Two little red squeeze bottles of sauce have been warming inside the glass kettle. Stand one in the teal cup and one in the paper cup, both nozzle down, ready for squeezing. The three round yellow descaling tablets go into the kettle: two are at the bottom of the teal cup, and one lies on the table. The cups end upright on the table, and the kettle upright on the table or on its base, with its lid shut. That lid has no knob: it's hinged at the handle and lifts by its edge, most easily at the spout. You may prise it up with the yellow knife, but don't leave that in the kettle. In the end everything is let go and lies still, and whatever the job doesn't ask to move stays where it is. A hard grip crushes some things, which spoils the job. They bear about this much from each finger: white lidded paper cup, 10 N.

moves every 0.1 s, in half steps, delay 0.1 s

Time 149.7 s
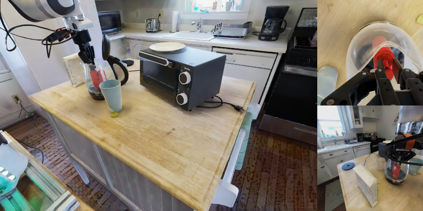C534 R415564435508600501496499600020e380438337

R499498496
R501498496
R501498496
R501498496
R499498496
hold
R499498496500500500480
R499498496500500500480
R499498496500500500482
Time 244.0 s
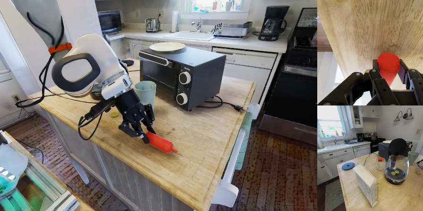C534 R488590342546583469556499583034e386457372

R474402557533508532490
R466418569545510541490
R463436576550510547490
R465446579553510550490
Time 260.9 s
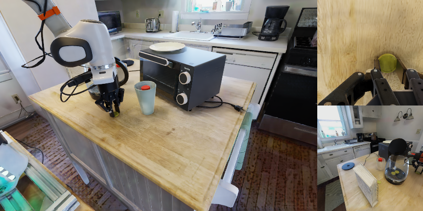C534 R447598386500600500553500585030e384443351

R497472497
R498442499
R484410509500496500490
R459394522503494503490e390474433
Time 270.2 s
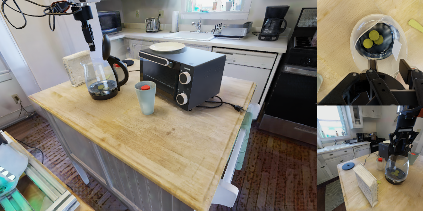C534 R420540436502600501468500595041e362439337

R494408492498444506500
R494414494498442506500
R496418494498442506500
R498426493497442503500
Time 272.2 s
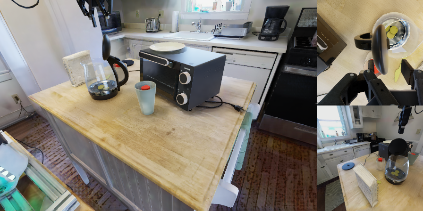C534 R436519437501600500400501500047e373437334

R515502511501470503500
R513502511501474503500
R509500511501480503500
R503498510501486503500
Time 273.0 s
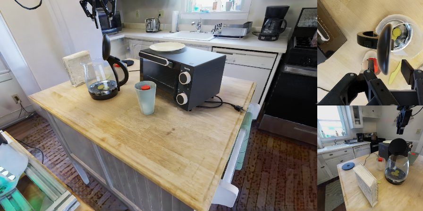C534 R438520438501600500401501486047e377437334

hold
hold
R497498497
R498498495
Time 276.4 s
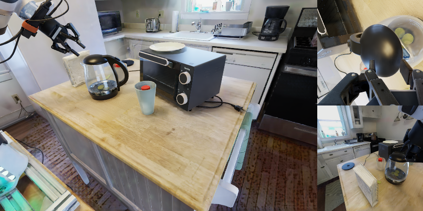C534 R408541433563577509424564488045e329450322

R493406502493500559540
R509408505491500563532
R510444508493500546528
R502480511496498530523
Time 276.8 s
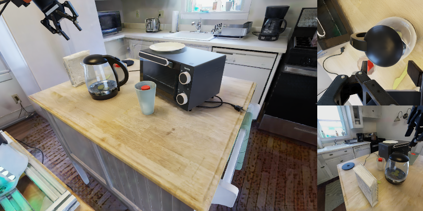C534 R409524431544590506411544487070e339444316

R490506511498498518514
R481516506499498510500
R482512502499500508500
R487508502
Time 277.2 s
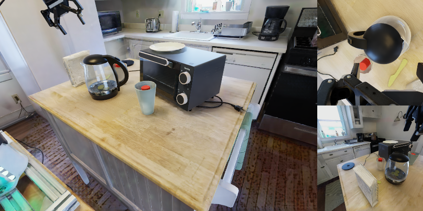C534 R409522433536593505408536486088e344442318

R493506502
R497504501
hold
hold
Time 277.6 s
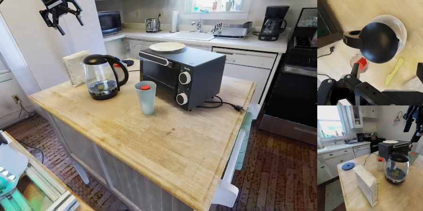C534 R408523433534594505407534486088e344442318

hold
R504500499
R504500499
R504500499
R504498501
hold
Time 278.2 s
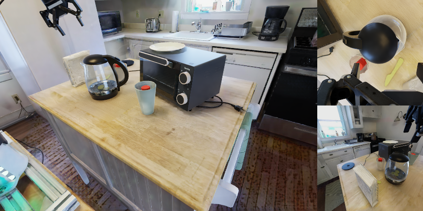C534 R408523433533594505407534486088e344442318

hold
hold
hold
hold
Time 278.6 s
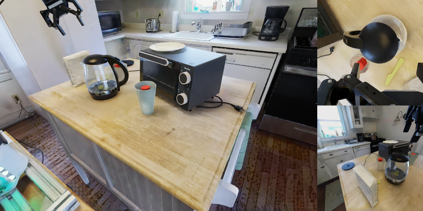C534 R408523433534594505407534486088e344442318

hold
hold
hold
hold
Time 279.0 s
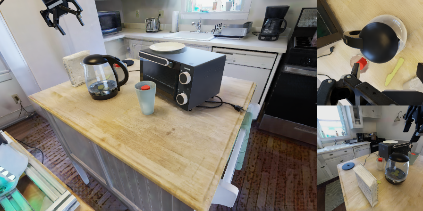C534 R408523433534594505407534486088e344442318

hold
hold
hold
hold
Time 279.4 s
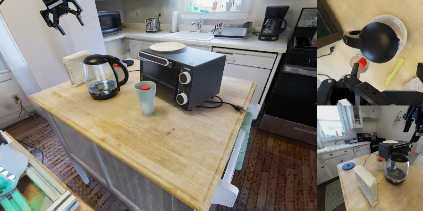C534 R408523433534594505407534486088e344442318

hold
hold
hold
hold
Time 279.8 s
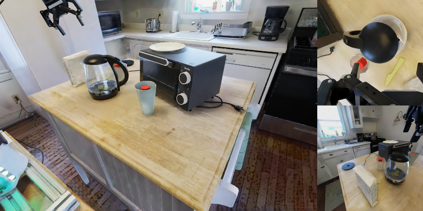C534 R408523433534594505407534486088e344442318

done
